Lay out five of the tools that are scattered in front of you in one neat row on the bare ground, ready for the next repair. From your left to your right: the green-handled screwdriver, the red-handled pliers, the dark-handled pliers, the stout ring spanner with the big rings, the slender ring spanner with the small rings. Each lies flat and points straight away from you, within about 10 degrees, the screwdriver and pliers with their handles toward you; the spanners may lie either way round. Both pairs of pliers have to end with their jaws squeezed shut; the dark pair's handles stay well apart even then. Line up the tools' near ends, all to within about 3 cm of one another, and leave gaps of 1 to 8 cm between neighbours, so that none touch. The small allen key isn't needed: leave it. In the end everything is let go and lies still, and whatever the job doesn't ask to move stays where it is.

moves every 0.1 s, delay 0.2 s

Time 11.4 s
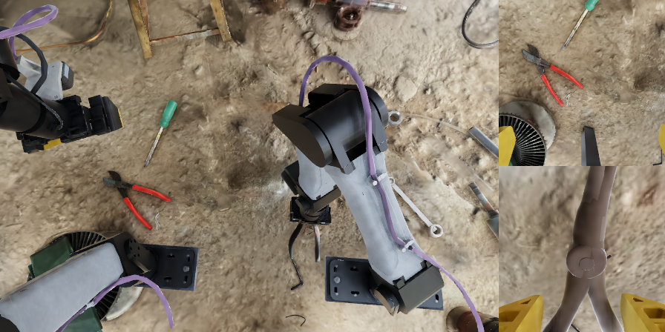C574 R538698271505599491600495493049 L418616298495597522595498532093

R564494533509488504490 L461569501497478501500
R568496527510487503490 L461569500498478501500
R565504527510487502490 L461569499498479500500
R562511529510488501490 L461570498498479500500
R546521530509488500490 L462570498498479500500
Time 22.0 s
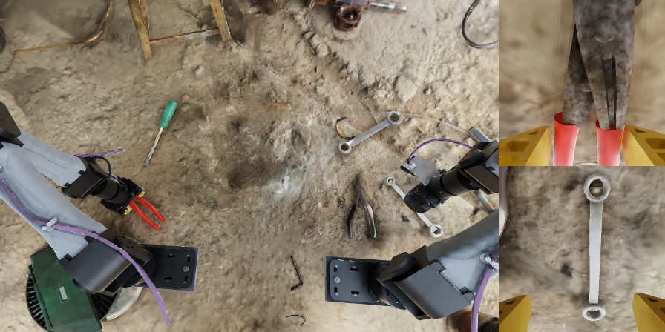C574 R611691283499600499580502560066 L399708281506600493558502582043

L559474519507512506490
L565485519508511506490
L565489522510510506490
L564491530513508506490
L567493533514506505490
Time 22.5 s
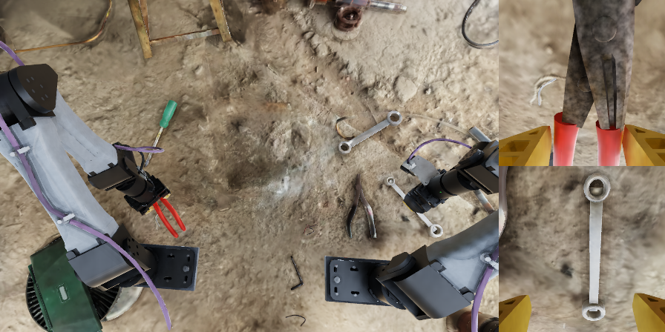C574 R611691283499600499580502560066 L428699278504599487577505564043

L572494532514505503490
L577494527512504501490
L580493524511503500490
L583493525510503499490
L585492522508503498490
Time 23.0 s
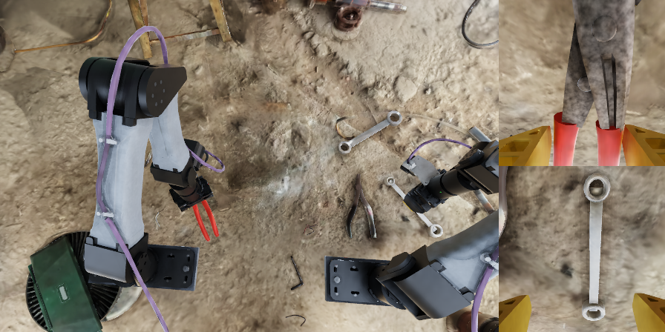C574 R611691283499600499580502560066 L458699280498600492590505543043

L587490520507504498490
L587489516506505498490
L587488512504506499490
L586488509503507499490
L584490507502508500490
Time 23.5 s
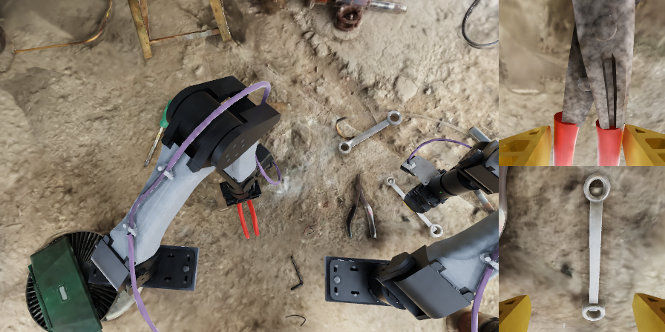C574 R611691283499600499580502560066 L493700284499600497596501528043

L580496502501509502490
L575500498500510503490
L570505496500511504490
L569507498500511504490
L556514501501509503490
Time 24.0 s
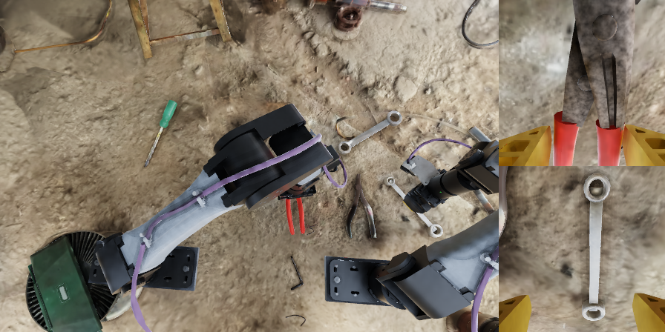C574 R611691283499600499580502560066 L530700286501600499599499511043

L545519502501508502490
L522522501501505503490
L509524502501503503490
L503519502
L507514505503502499490
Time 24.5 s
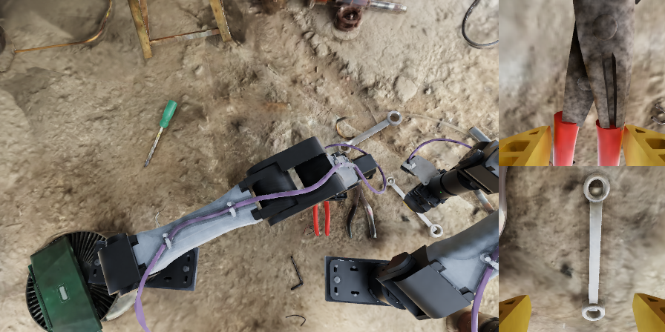C574 R611691283499600499580501560066 L545711286498600497600502502043

L513506508504502497490
L518500510504502495490
L519497510505502494490
L517496509504502495490
L516496509504501495490
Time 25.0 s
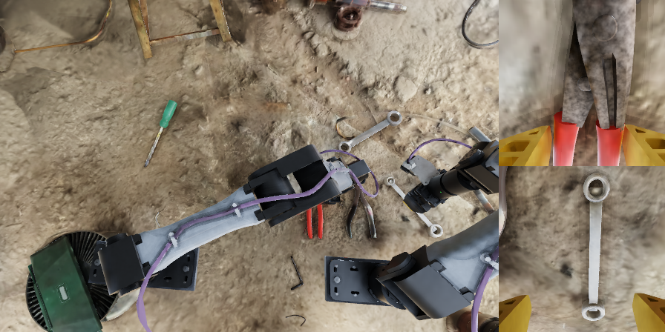C574 R611691283499600499580501560066 L543716284495600496600506502043

L516496509504501495490
L516496509504501495490
L516496509504501495490
L515496508504501495490
L512496507504501496490
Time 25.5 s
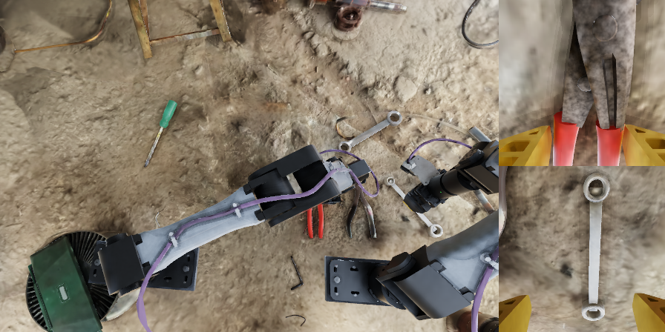C574 R611691283499600499580501560066 L544716285495600496600505502043

L509497506504501497490
L507497505503501498490
L505497504
L504497503
L502497502
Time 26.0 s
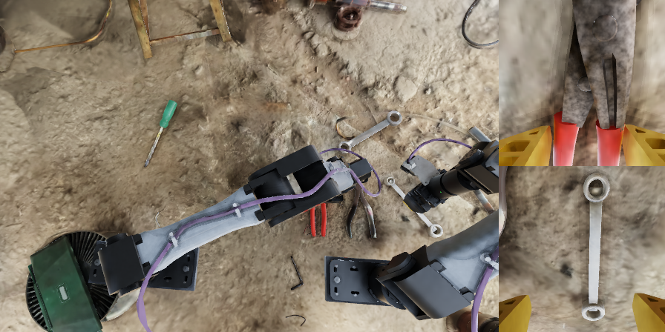C574 R611691283499600499580501560066 L546716286498600498600502501043

L502497502
L502497501
L501497501
L502497501
L501498501
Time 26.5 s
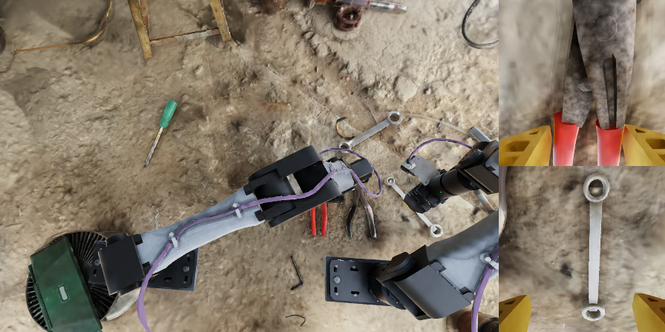C574 R611690283499600499580501560066 L546716286498600499600502501043

L501498501
L501498501
L501498501
L501498501
L501498501
L501498500
L501498500
R505505496 L501500500
R511510492 L501502500
R518521486 L501502500500500500534
R523533478 L501502500500500500534
R517548474498498503500 L501502500500500500529
R508556473497497504500 L496504498
R499553481497496504500 L494505497
R494547487498496503500 L494505497
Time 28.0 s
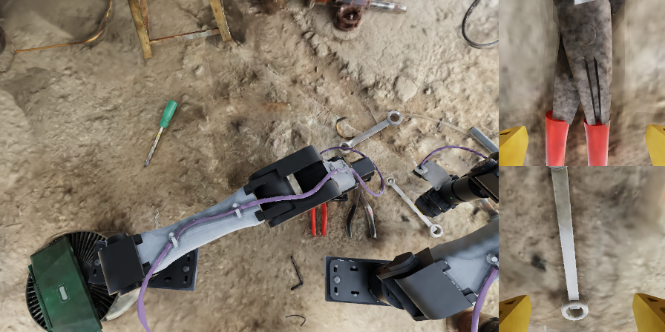C574 R623700279502600501582498557066 L548715287500600500600500501075

R491538491498496503500 L498498499
R490533491498497502500 L503492500
R489528490498497503500 L504477501
R487525489498498503500 L504463501
R486520489497498504500 L489449505
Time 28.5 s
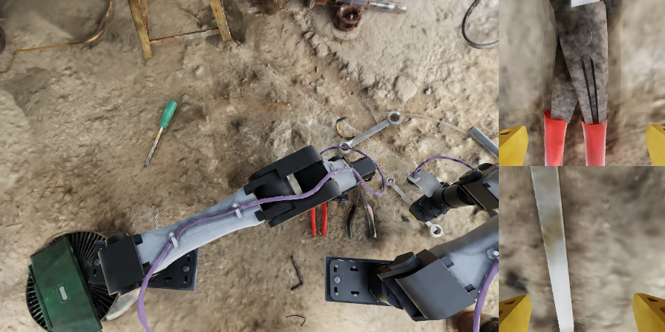C574 R625711279502600501581497559066 L550714288500600500600500501075

R486517488497498504500 L479437511499501502500
R486515488497498504500 L458444523499503501500
R484514487497498504500 L444458536500504500500
R484514487497498504500 L429478545500504500492
R484514487497498504500 L424492547500505500492
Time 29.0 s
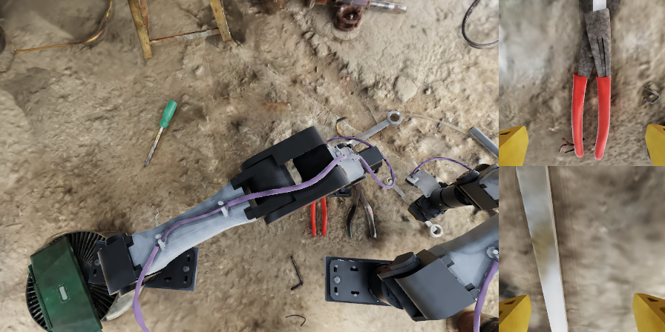C574 R625712279503600502581496559066 L540694290497600499600502497075

R484513488497499504500 L427498545501508499495
R489508491498499503500 L432497543502510498500
R495503495 L436495545503510497500
R498500497 L436494546504510497500
R498500498 L434494547504511497500
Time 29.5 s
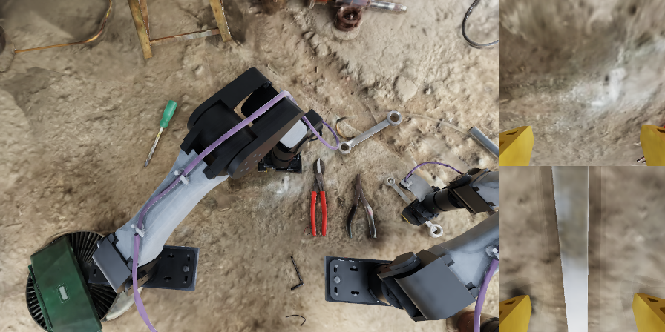C574 R622716277500600500580500561066 L507693306494600496600506494068

R498500499 L431495545503511498500
L429495543503511499500
L429495541502511499500
L428495540502512500500
L428495540502512500500
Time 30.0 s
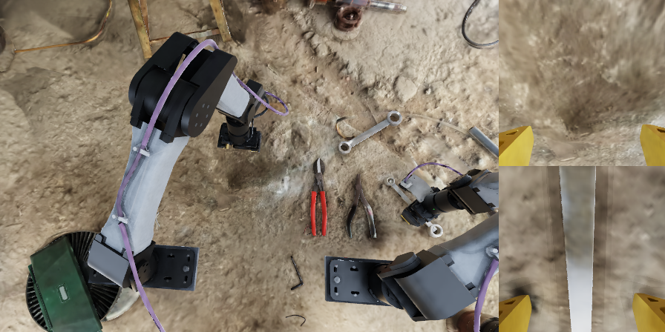C574 R621716276499600499580501561066 L478693324496600498599504488068

L429495543502512500500
L428497541501512500500
L426502533498512501500
L425509523494512502500
L430516513491511502500
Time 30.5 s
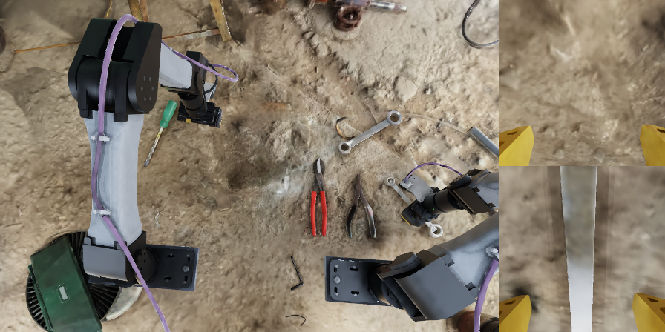C574 R621716276499600499580501561066 L448687346496600508598506480068

L435518508490511501500
L446517502490510500500
L454516500491508499500
L467517494491507499500
L475518491491505498500
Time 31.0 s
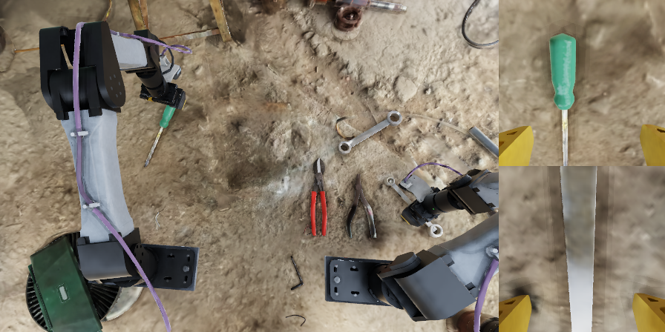C574 R621716276499600499580501561066 L421687359493599509596509472068

L488519485491504498500
L495519482492502497500
L499518480492501497500
L500518482493500497500
L499518483494500498500
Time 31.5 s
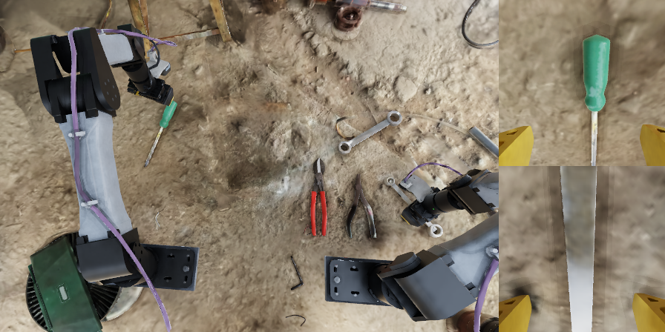C574 R621716276499600499580501561066 L415687361493600506594509467068

L499518485495499498500
L499516487495499498500
L499510490497499498500
L499503496
L500498501
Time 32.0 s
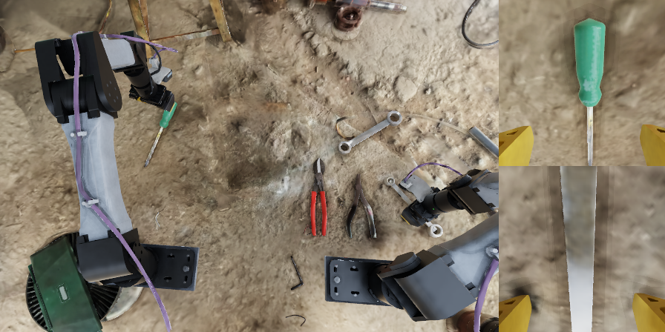C574 R621716276499600499580501561066 L415692357494600501594506467068

L501497502
L502498502
L502498502
L502498502
L502498502
L502498502
L502498502
L501498502
L501498502
L501498502
L501498502
L501498502
L500498502
L500498502
L499498502
R500500500500500500460 L499498502
R500500500500500500460 L499497502
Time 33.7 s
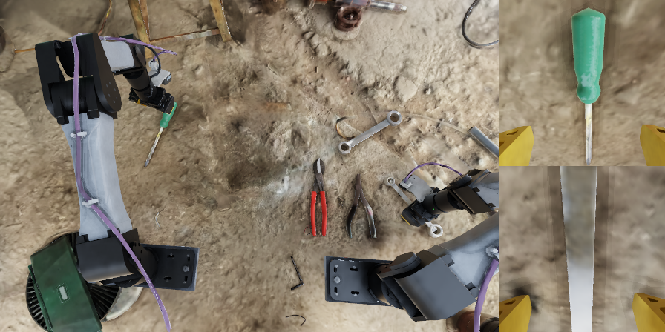C574 R621716276499600499580501561066 L415693356494600500594505467068

R500500499500500500460 L500497503
R500500499500500500470 L500497502
R500500500500500500471 L500497502
R500499500500500500471 L499497502
R501492500 L499497502
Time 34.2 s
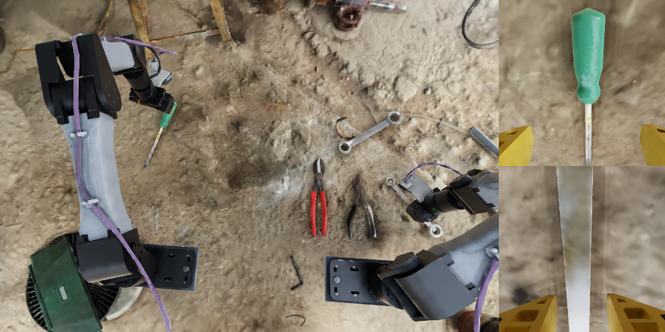C574 R621716276499600500580501561030 L415693356494600500594506467068

R501486501 L499497502
R503472502 L500497502
R506459504500501499490 L500497502
R516447508501510498490 L500497502
R522442510502519497490 L499498501
R524455507501533497490
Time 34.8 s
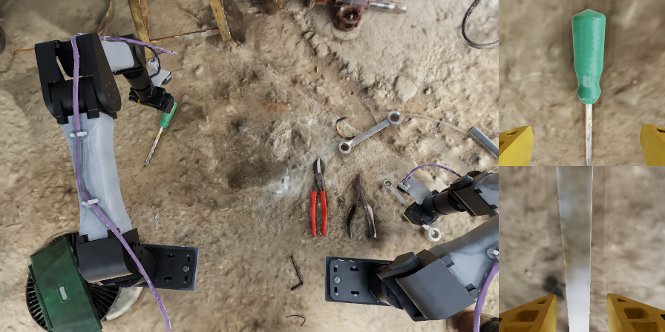C574 R618709274497600498580504560030 L415692357494600501594506467068

R520470501500544500490
R515493496499548502490
R515505496499548502490
R514518499500537500490
R508531498500527501490
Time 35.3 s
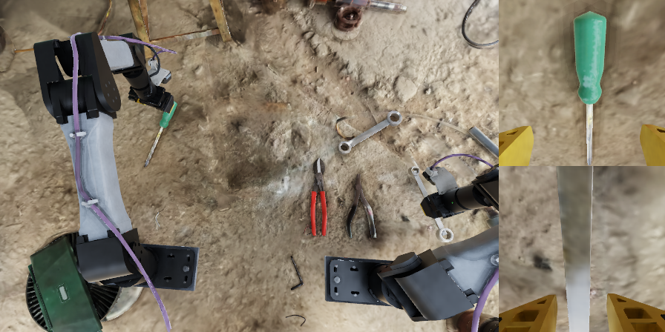C574 R626700276500600500598500519030 L415692357494600501594506467068

R501534496499517502490
R504531499500510500490
R511521504502507497490
R516516507503505496490
R516511507503503496490
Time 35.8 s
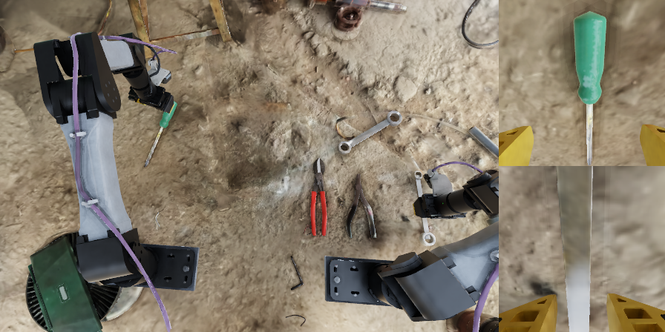C574 R624712274495600497600505498030 L415692357494600501594506467068

R514510506502503496490
R512506505502502497490
R510504504502502497490
R511502504502502497490
R511502504502502497490
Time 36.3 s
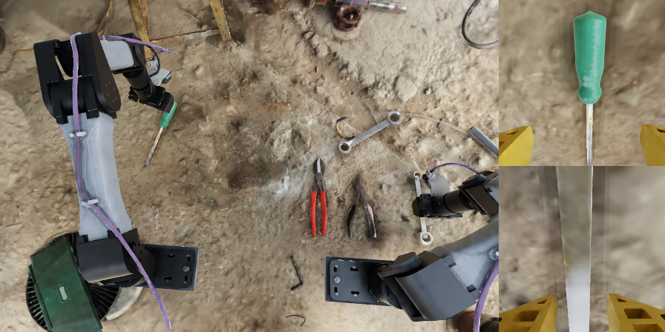C574 R625714275496600497600504497030 L415692357494600501594506467068

R510502504502502497490
R510502504502502497490
R509502503502502497490
R507501502
R503501501
hold
